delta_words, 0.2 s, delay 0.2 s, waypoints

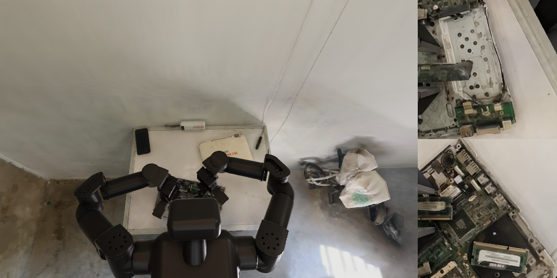R 8 1232 300, -1 100 -6, -75 -5 -66, 41. L -161 1237 257, -1 100 -6, -91 2 42, 43. Camera 1266, 1 90 44, 100 -2 0

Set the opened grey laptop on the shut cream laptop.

R right 17 up 29 near 11 cw 10 tipright 1 open 1 L left 19 up 32 away 8 tipaway 1 open 1
